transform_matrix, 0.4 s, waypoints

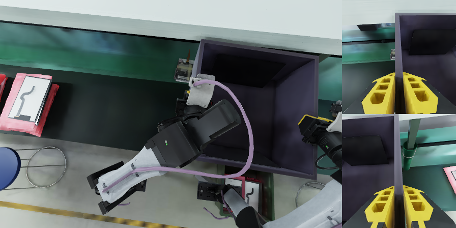R 306 -381 372, 75 -1 -66, -3 -100 -2, 12. L 333 -29 390, 80 -2 -60, -4 -100 -2, 12. Camera 154 19 857, 23 3 -97, 12 -99 -1
right matrix: 0.657 -0.033 0.753 0.306 -0.039 -0.999 -0.009 -0.381 0.753 -0.023 -0.658 0.372; gripper: 0.012
left matrix: 0.598 -0.035 0.801 0.333 -0.036 -0.999 -0.017 -0.029 0.801 -0.019 -0.599 0.390; gripper: 0.012

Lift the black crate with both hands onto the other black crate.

right matrix: 0.719 -0.036 0.694 0.308 -0.029 -0.999 -0.023 -0.387 0.694 -0.004 -0.720 0.346; gripper: 0.000
left matrix: 0.671 -0.047 0.740 0.336 -0.030 -0.999 -0.036 -0.036 0.741 0.002 -0.671 0.358; gripper: 0.000
